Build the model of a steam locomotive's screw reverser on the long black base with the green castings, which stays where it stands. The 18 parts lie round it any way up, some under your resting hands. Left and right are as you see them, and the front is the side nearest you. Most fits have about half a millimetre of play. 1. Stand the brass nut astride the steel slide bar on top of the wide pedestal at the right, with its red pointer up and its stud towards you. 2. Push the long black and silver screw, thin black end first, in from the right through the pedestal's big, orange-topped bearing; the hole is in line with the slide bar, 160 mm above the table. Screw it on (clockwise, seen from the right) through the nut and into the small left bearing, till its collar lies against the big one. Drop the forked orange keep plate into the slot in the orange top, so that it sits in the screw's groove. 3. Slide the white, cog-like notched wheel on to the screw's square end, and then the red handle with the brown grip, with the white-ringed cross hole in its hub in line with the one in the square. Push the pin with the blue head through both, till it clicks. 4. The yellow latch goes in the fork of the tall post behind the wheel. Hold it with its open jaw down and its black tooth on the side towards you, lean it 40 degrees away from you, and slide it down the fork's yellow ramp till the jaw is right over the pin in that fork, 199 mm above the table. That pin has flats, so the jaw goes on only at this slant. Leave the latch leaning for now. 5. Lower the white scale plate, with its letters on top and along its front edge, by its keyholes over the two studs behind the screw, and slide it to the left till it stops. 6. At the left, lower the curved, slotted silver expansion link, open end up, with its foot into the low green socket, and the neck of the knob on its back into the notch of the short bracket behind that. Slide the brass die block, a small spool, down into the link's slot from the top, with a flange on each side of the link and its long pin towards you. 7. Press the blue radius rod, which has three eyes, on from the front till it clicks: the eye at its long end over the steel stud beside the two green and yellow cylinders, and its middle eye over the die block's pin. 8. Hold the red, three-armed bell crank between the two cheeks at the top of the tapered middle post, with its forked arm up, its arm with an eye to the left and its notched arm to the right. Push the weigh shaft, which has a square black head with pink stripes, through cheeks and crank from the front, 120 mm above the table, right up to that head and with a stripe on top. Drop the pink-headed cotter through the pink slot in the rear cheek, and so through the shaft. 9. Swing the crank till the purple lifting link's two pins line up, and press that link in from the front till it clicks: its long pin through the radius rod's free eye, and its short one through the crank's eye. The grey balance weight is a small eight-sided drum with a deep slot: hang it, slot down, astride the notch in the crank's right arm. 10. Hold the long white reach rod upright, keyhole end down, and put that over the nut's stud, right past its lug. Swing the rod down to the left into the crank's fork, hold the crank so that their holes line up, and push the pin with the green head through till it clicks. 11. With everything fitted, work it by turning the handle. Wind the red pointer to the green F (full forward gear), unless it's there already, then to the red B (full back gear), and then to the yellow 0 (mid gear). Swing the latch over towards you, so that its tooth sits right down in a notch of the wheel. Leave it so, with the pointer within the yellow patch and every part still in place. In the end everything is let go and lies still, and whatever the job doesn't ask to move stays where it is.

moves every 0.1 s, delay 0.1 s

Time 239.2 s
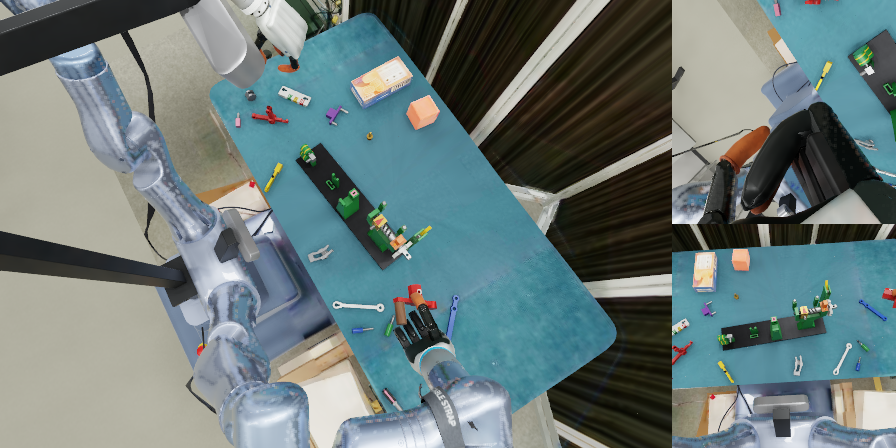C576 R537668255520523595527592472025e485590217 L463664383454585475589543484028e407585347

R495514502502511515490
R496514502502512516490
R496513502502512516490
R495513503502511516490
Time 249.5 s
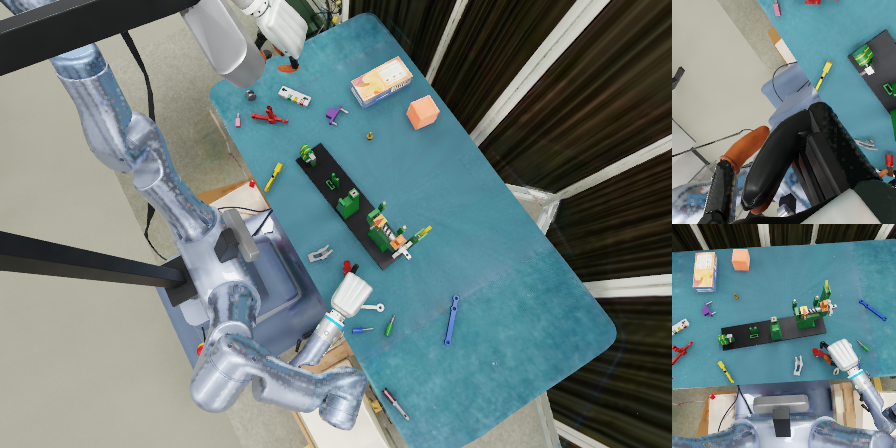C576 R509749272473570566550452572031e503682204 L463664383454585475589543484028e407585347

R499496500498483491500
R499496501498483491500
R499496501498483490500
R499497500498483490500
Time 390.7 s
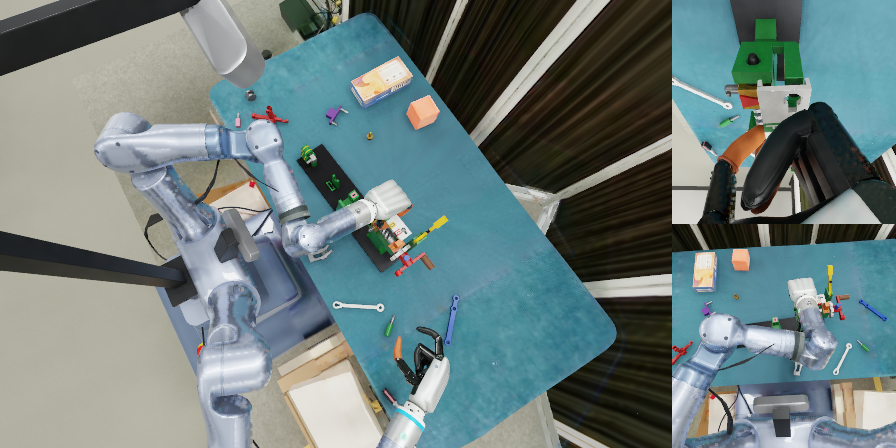C576 R538689235459500591591500541039e457661165 L536715305530587460581499558035e464651329

L501501500
L501503500
L500504500
L500504500
L500504501
L500504500
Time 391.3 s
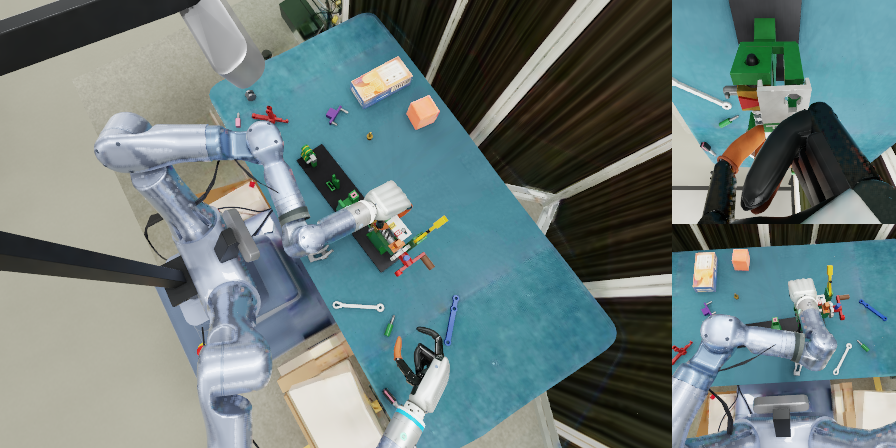C576 R538689235459500591591500541039e457661165 L536715305530587460581499559035e464652329

L500504500
L499504500
L500500500
hold
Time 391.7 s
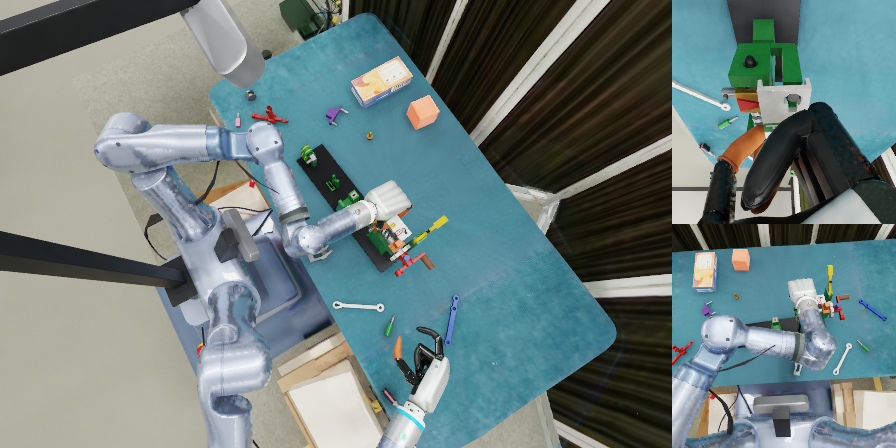C576 R538689235459500591591500541039e457661165 L537716305530587461581498558035e464652329

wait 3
L500499500
L499497499
L501498500
L502499501
L503499502
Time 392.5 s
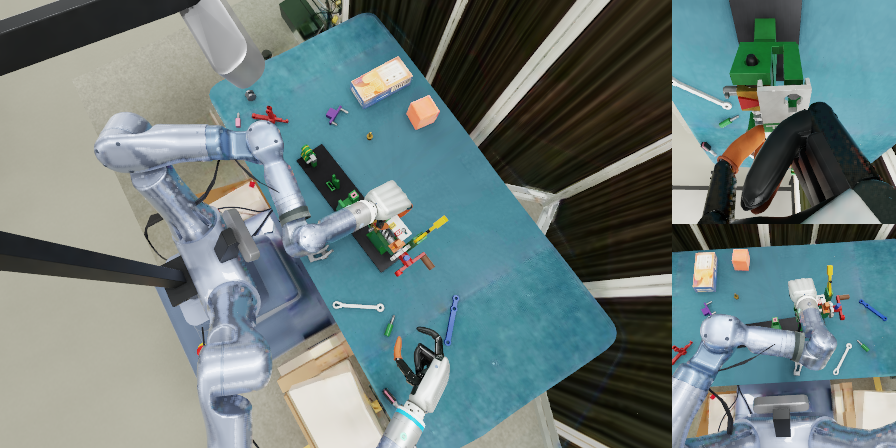C576 R538689235459500591591500541039e457661165 L536715305530587460581499558035e464652329

L503499503
L503499502
L502499502
L501499501
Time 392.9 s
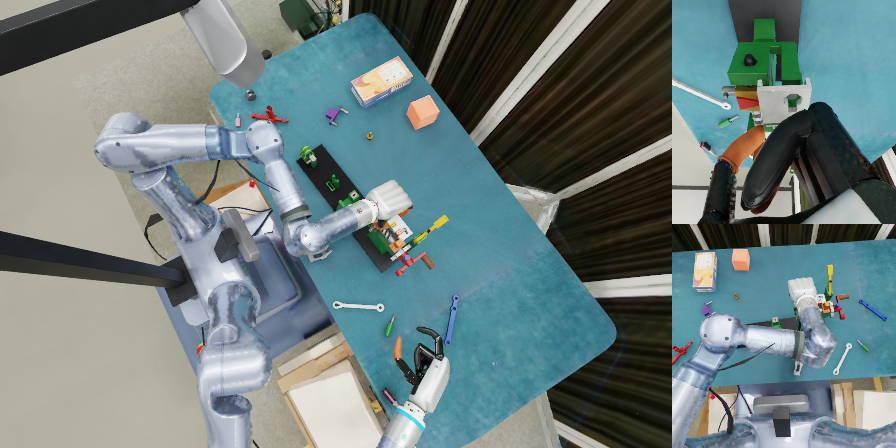C576 R538689235459500591591500541039e457661165 L537715305529587460581499558035e464651329

hold
L501499501
L501499501
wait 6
L501501501
L501503501
L500505500
L499506500
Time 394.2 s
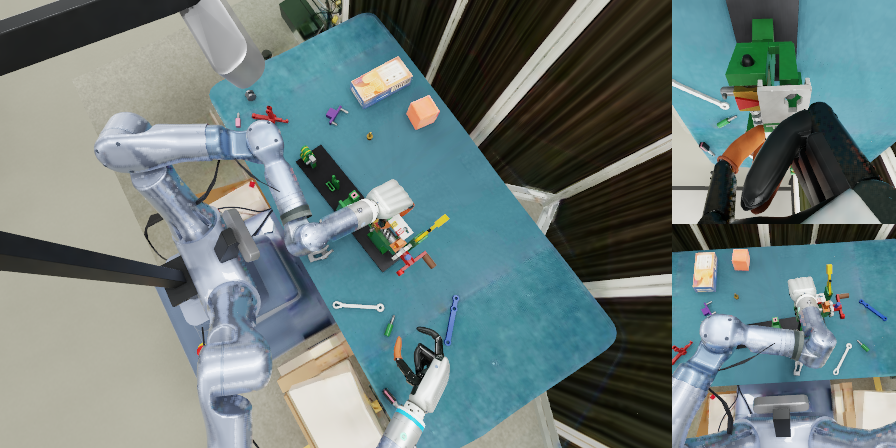C576 R538689235459500591591500541039e457661165 L538715305530587460581498558035e464652329

L500500500
L500500500500500500490
L499500500
L498500499
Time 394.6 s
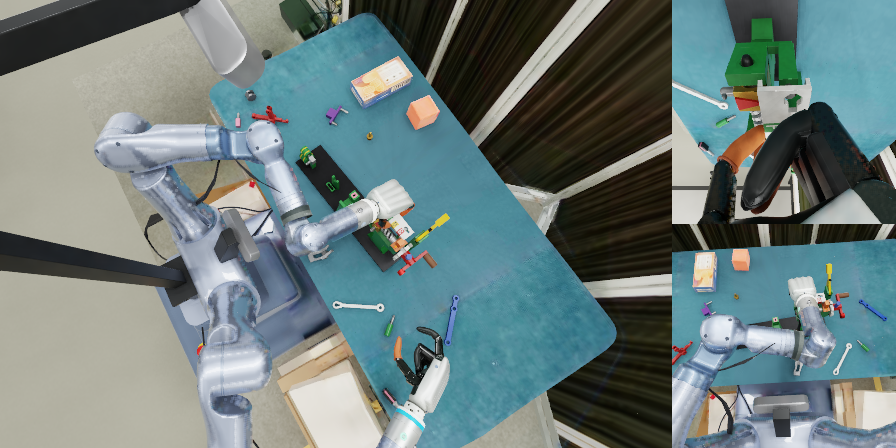C576 R538689235459500591591500541039e457661165 L538715305531587460581498558035e464652329

L498500499
hold
hold
L498499499499500501490
L497497498499500502490
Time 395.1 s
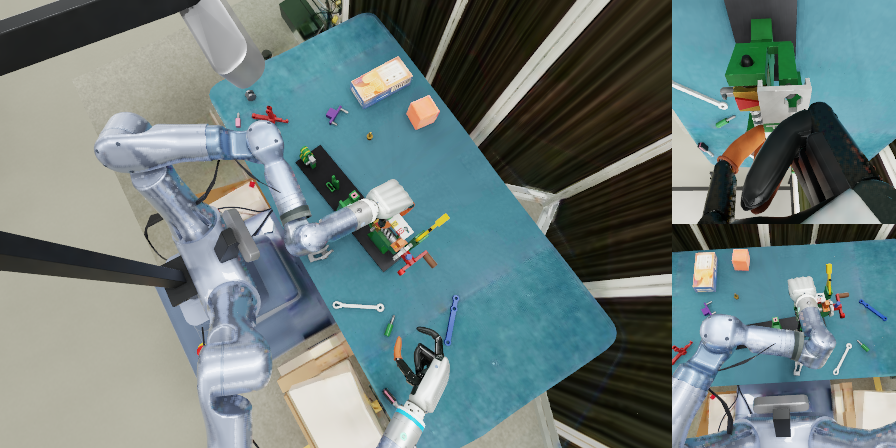C576 R538689235459500591591500541039e457661165 L538715305531587460581498558035e464652329

L497498498
L496500497
L495501496
L495502495
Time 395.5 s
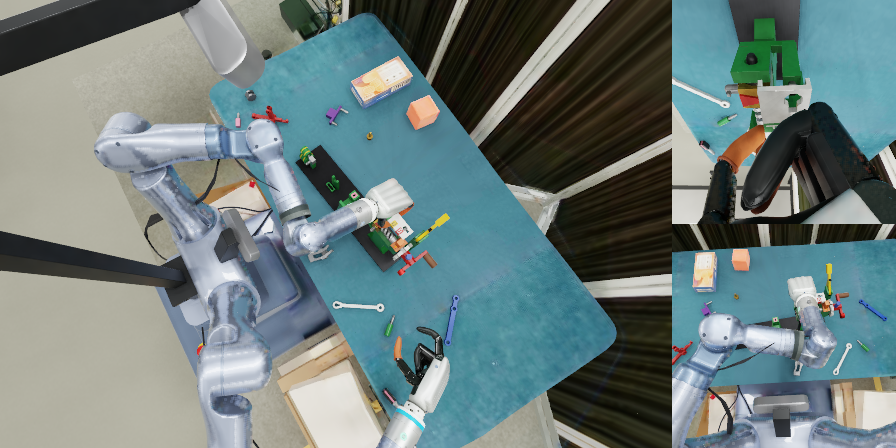C576 R538689235459500591591500541039e457661165 L537714305531587461581498559035e464651329

L496502495
L497502495
L497503495
L497503495
L497503495
L497503495
L497503495
L497503495
L498504495
L498505495
L497506495
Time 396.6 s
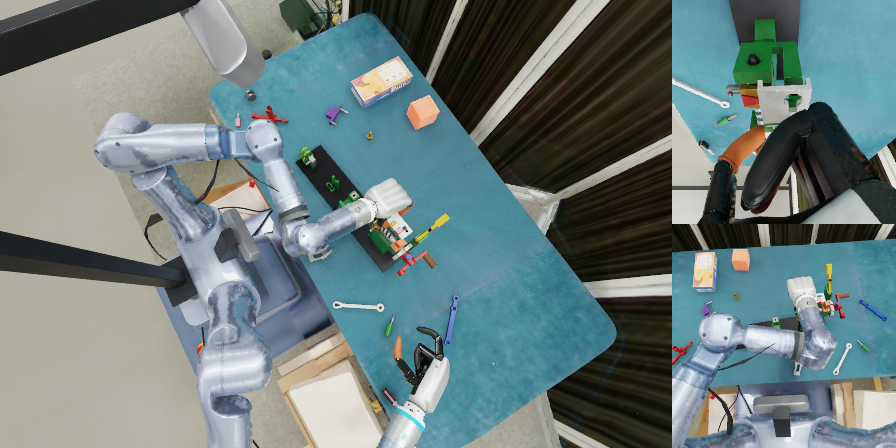C576 R538689235459500591591500541039e457661165 L537714305531587461581498559035e464651329

L497507495
L500500500500500500490
L500500500
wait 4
L498500498
L498499497500501501490
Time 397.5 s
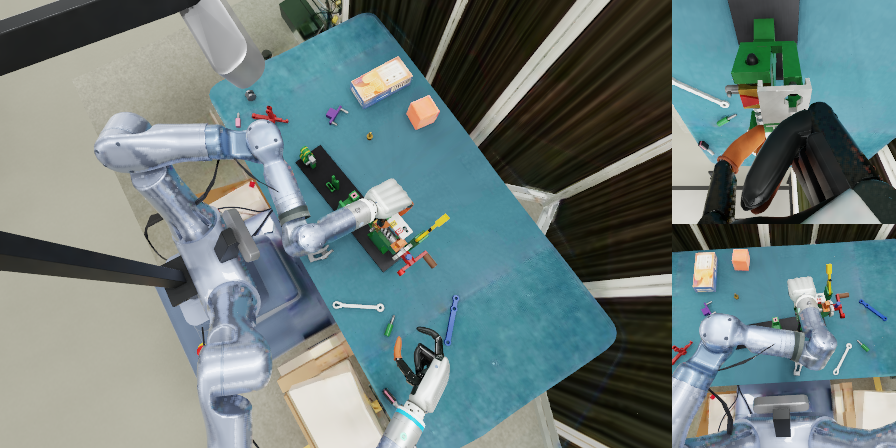C576 R538689235459500591591500541039e457661165 L537714305531587461581498559035e464651329

L498498496
L498498495499501502490
L498499497
L500501498
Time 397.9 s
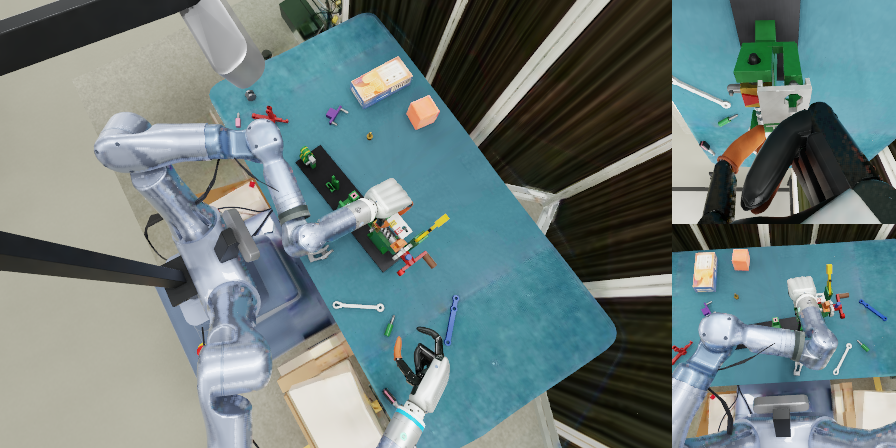C576 R538689235459500591591500541039e457661165 L536713305530587461581499559035e465650329

L500501498
hold
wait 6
L500503499
L500506499
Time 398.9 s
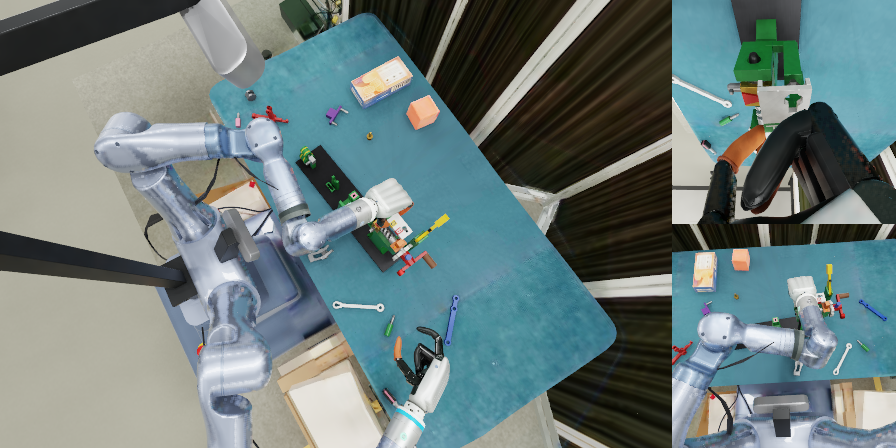C576 R538689235459500591591500541039e457661165 L536713305529587460581499559035e465650329

L499507499
L499506499
L499505499
L499505499
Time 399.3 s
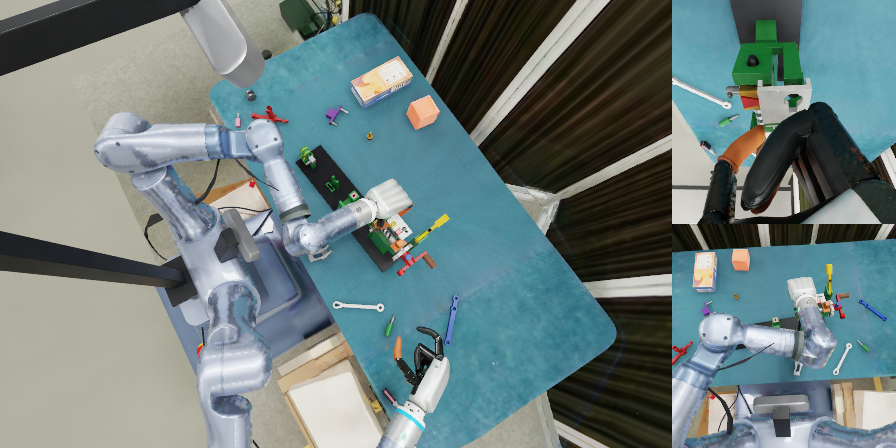C576 R538689235459500591591500541039e457661165 L537714305530587460581499559035e464651329

L499505499
L500500500
hold
hold
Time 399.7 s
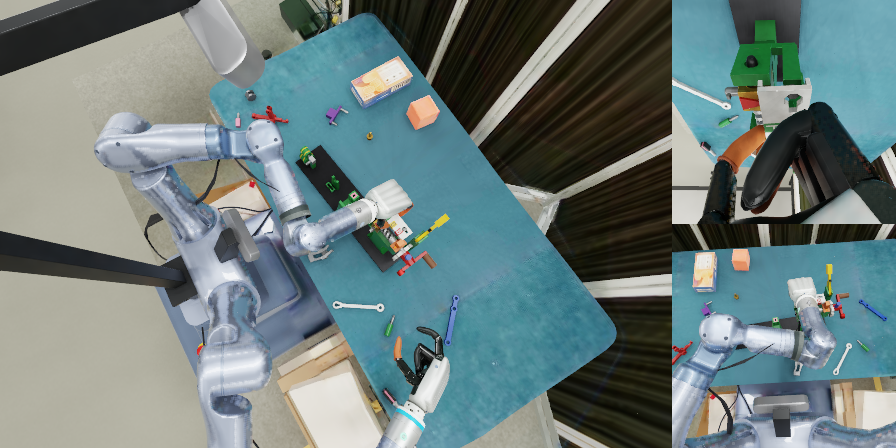C576 R538689235459500591591500541039e457661165 L537715305529587460581499558035e464651329

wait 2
L500499500
L500497500500500499490
L501498499
L502499497
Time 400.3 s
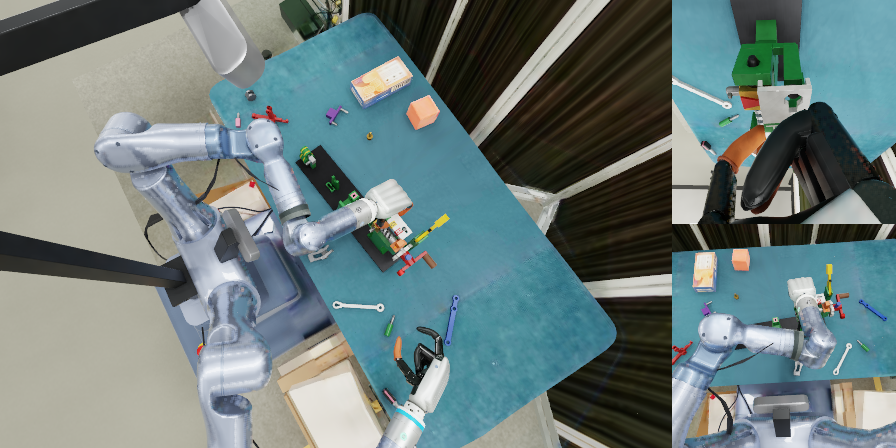C576 R538689235459500591591500541039e457661165 L536714305530587460581499559035e464651329

L502499498
L502499498
L501499498
hold
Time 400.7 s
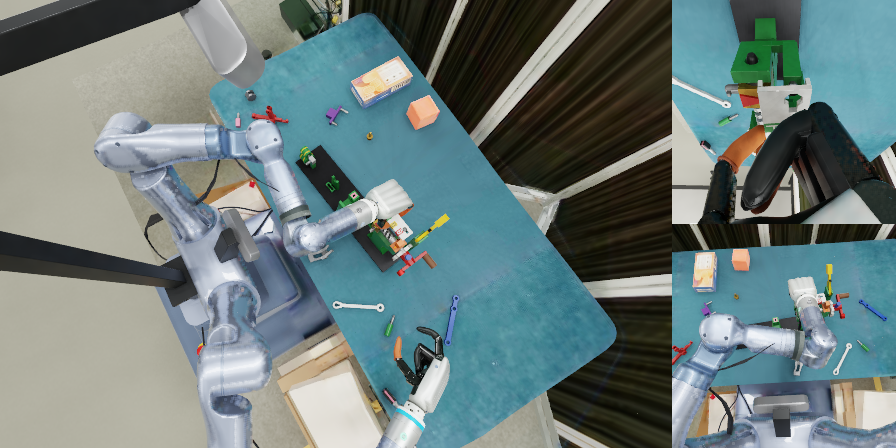C576 R538689235459500591591500541039e457661165 L537714305530587460581499559035e464651329

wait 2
L501502499
L501504499
L500505500
L500504500
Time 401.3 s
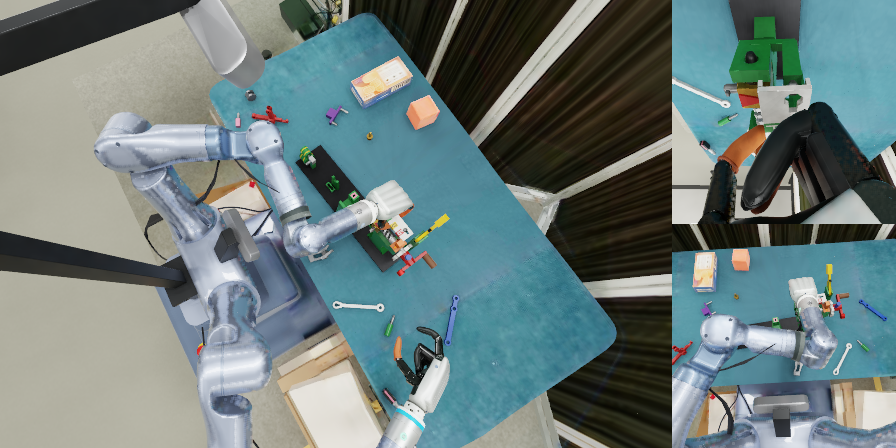C576 R538689235459500591591500541039e457661165 L537715304530587460581499558035e464651329

L500504500
L500500500
hold
hold
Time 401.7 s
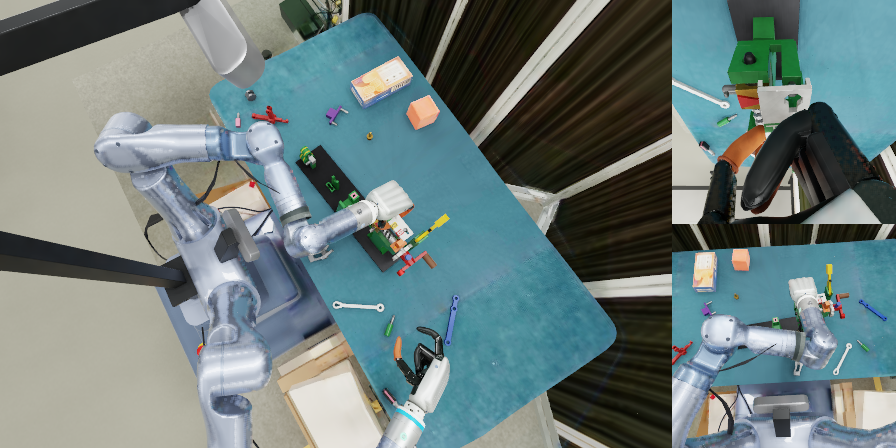C576 R538689235459500591591500541039e457661165 L537715305530587460581498559035e464652328

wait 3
L500499500
L500499501
L501499502500498500490
L501499502
L501499503500498500490
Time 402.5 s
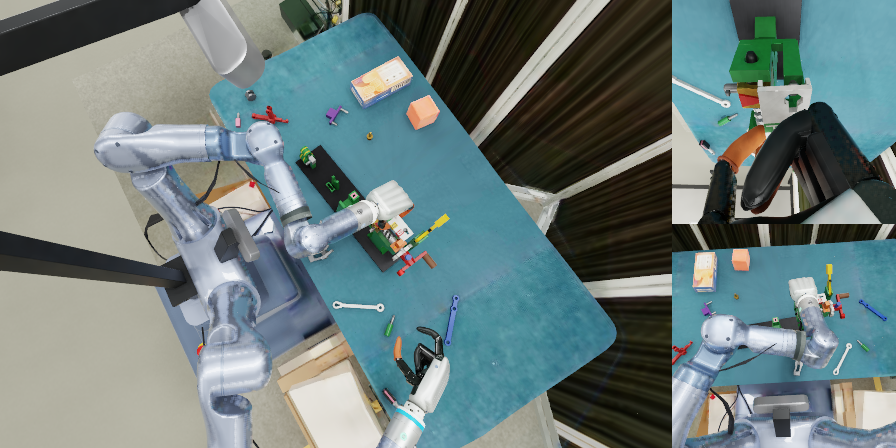C576 R538689235459500591591500541039e457661165 L537715304530587460581499559035e465651328

L500499504
L500499504
L501499504
L501499503
L501499503
L501499504
L501499504
L501499503
L501499503
L501499504
L501499504
L501499503
L501499503
L501499504
L501499503
L501499503
L501499504
L501499504
L501499503
L501499504
L500499504
L501499503
L501499504
L501499504
L501499503
L501496504
L502493505502499500490
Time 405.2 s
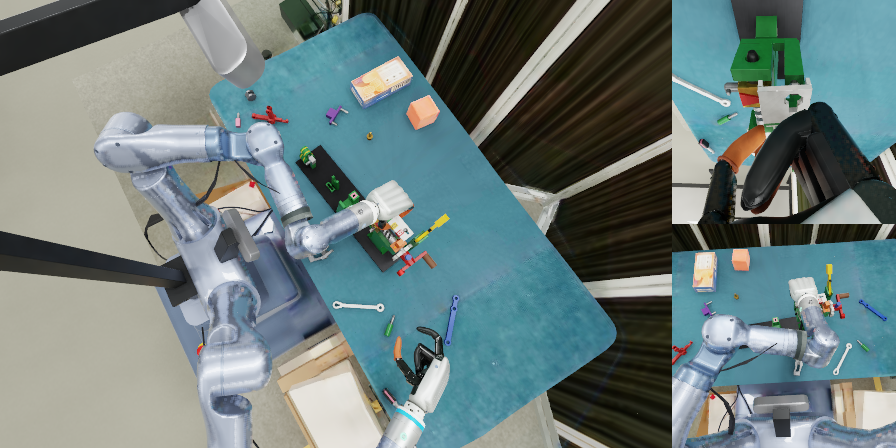C576 R538689235459500591591500541039e457661165 L537715304530587460580500560035e465651328

L502494505
L502496504
L502498505
L502498505
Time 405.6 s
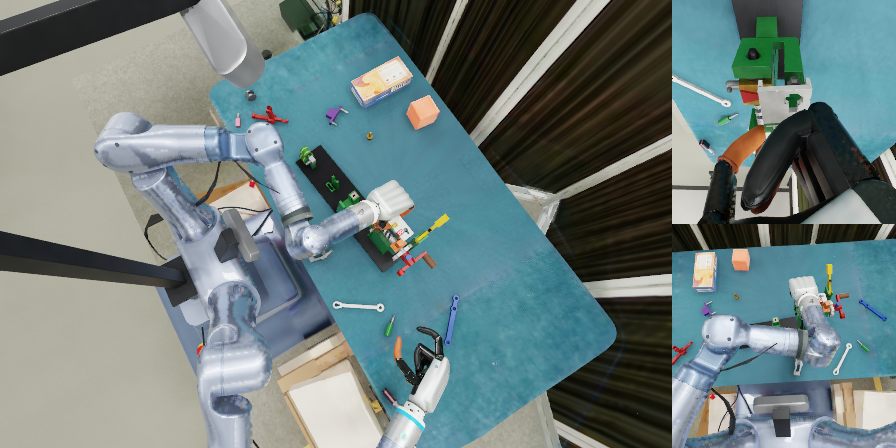C576 R538689235459500591591500541039e457661165 L537714304529587461580500560035e465650327

L501498504
L501498504
L501498504
L502498504
L502498504
L501498503
L501498503
L501498503
L501498503
L501498503
L502498503
L502498503
L501499503
L501499502
L501498502
L501498503
L501499503
L501499503
L502499503
L502498503
L501498503
L501499503
L501499503
L501499503e501486497
L501499503e501472492
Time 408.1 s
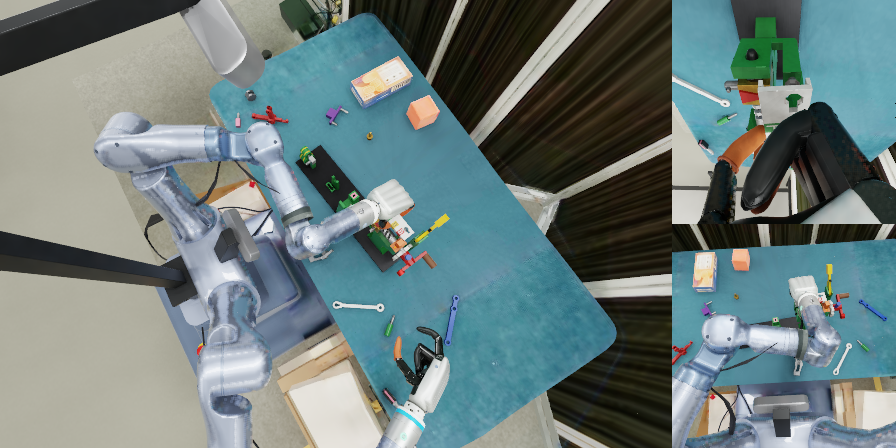C576 R538689235459500591591500541040e457661165 L537714305530587461580500560035e465649327

L502497503e500466488
L502496503e498467484
L502496503e496469482
L502496503e496479486
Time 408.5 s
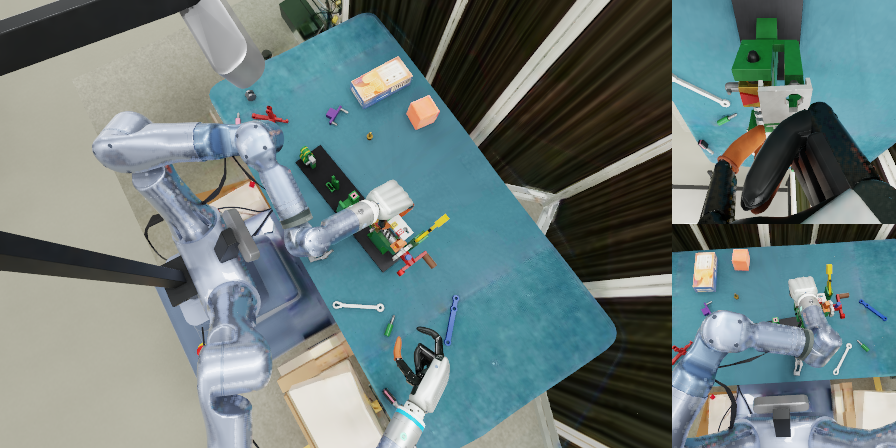C576 R538689235459500591591500541040e457661165 L537714305530587461580500560035e465637322

L502496502
L502497502
L502498502
L502498502
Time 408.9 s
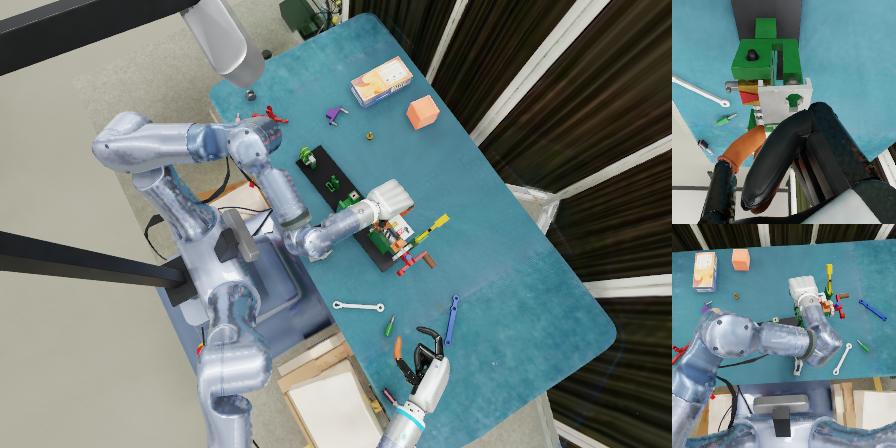C576 R538689235459500591591500541040e457661165 L537713305530587461580500560035e464633319

L502498502
L502498502
L501499502
L501499502
L501499502
L501499502
L501499502
L501499501
hold
L500501500
L500503500
L500504500
L499505500
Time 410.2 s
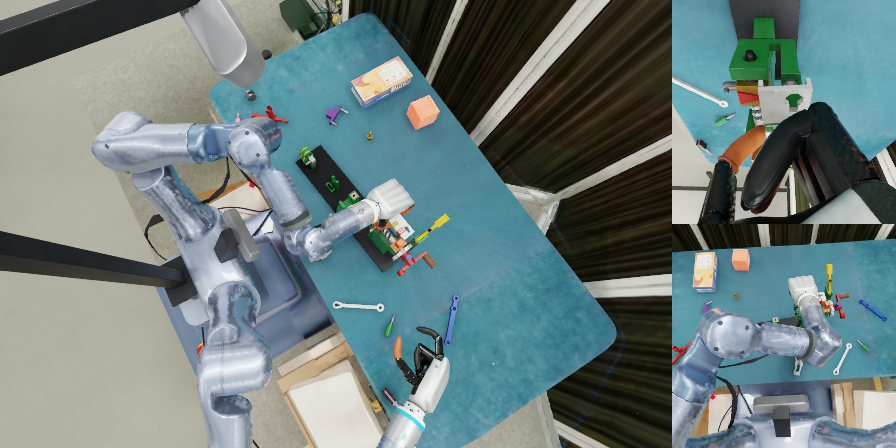C576 R538689235459500591591500541040e457661165 L538714305530587461580499560035e464633319

L500503499
hold
hold
hold
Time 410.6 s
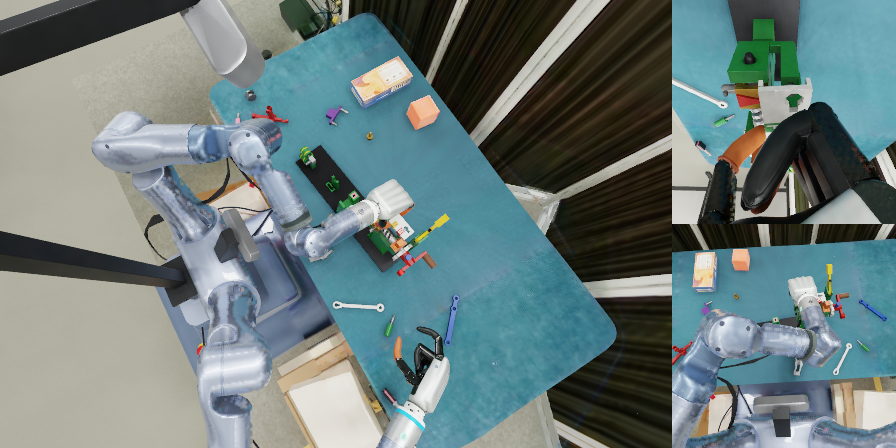C576 R538689235459500591591500541040e457661165 L538715305530587462580499561035e464634318

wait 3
L499501500
L499502500
L499503500
L499504500
L500500500
hold
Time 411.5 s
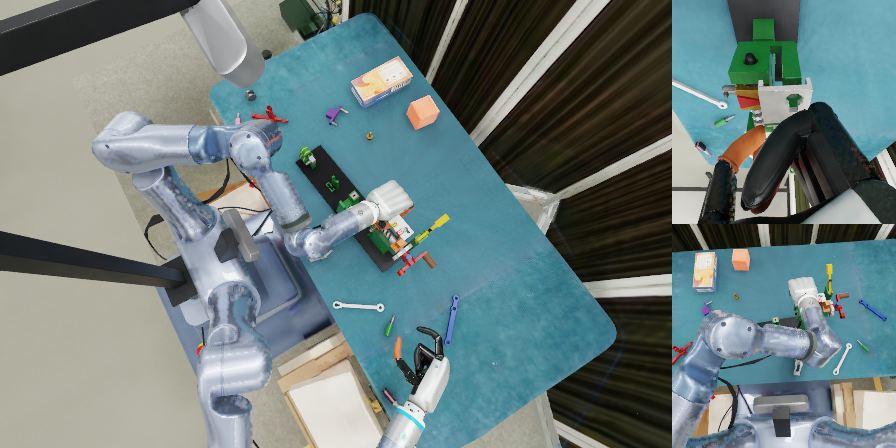C576 R538689235459500591591500541040e457661165 L538715305531587462580498560035e464634318

hold
L499499500
L498499500
L499499501
L499499501
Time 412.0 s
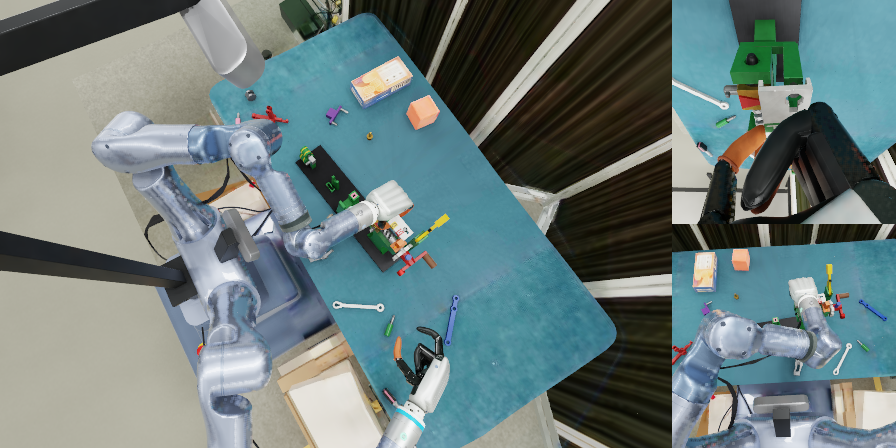C576 R538689235459500591591500541040e457661165 L537715305530587462580499560035e464634318

hold
L500499501
L501500502500498499490
L501501502
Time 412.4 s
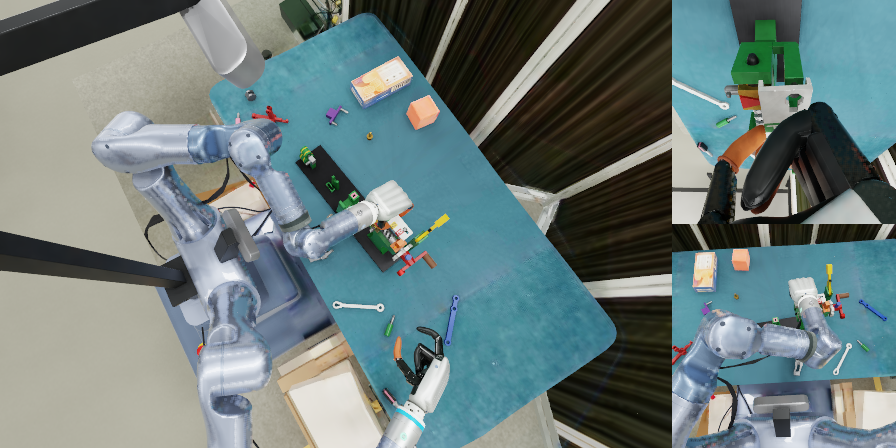C576 R538689235459500591591500541040e457661165 L537715305530587462580499560035e464634318

L500503501
L500503501
L500500500
hold
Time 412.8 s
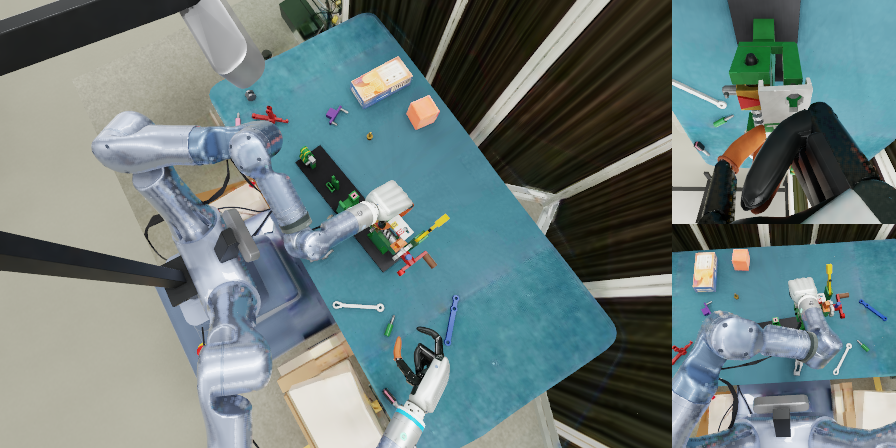C576 R538689235459500591591500541040e457661165 L537715305531587462579498561035e464635318

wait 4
L500502500
hold
hold
hold
L500502500
L499502499
L499501500
hold
hold
L500502501
L500504501
L501505501
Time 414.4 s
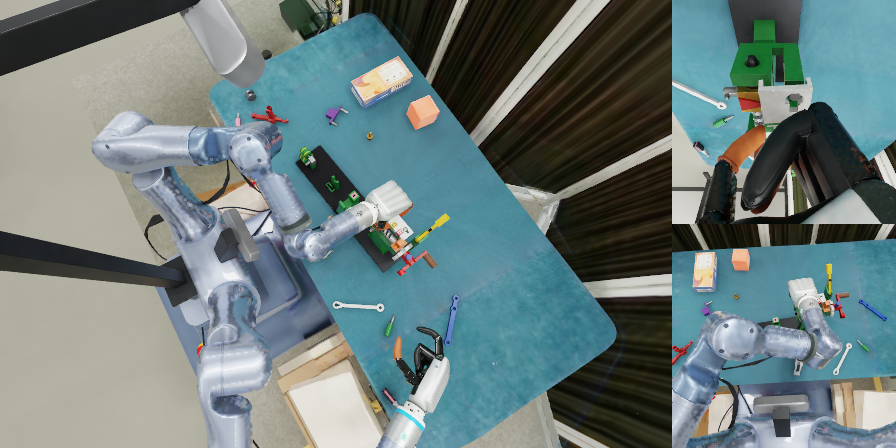C576 R538689235459500591591500541040e457661165 L537716305531587462579498561035e464635317

L501504501
L501502500
L501502499
L500503499
